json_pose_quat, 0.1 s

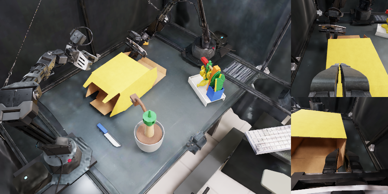R 249 -74 69, 2 93 -37, 99 1 10, 7. L 204 123 232, 0 -85 -53, -100 -1 0, 0. Camera -510 512 918, 45 -44 -78, -71 -71 0
{"right": {"position": [0.249, -0.074, 0.069], "rotation": [0.370, -0.559, -0.609, -0.424], "gripper": 0.007}, "left": {"position": [0.204, 0.123, 0.232], "rotation": [0.343, 0.620, -0.616, 0.344], "gripper": 0.000}}

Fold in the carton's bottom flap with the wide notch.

{"right": {"position": [0.248, -0.075, 0.069], "rotation": [0.370, -0.559, -0.610, -0.422], "gripper": 0.000}, "left": {"position": [0.204, 0.122, 0.232], "rotation": [0.343, 0.620, -0.616, 0.343]}}
